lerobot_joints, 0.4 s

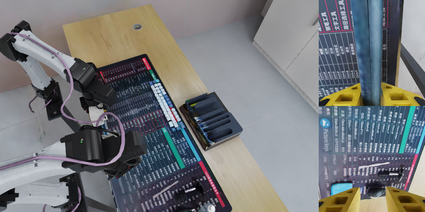R joints -7 72 77 -78 -5 -105, 249 -266 231, 29 5 -96, 94 15 30, 26. L joints -48 98 77 -71 0 44, 200 29 123, -1 3 -100, -100 4 1, 15. Camera 258 -460 884, 21 46 -86, 92 -40 1
{"right_j1.pos": -6.6, "right_j2.pos": 72.4, "right_j3.pos": 76.5, "right_j4.pos": -77.5, "right_j5.pos": -4.9, "right_j6.pos": -105.0, "right_grip.pos": 28, "left_j1.pos": -48.1, "left_j2.pos": 97.8, "left_j3.pos": 76.7, "left_j4.pos": -70.7, "left_j5.pos": -0.4, "left_j6.pos": 44.1, "left_grip.pos": 16}

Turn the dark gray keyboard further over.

{"right_j1.pos": -6.6, "right_j2.pos": 72.4, "right_j3.pos": 76.5, "right_j4.pos": -77.5, "right_j5.pos": -4.7, "right_j6.pos": -105.0, "right_grip.pos": 29, "left_j1.pos": -41.5, "left_j2.pos": 105.5, "left_j3.pos": 83.9, "left_j4.pos": -74.7, "left_j5.pos": 10.7, "left_j6.pos": 51.7, "left_grip.pos": 31}
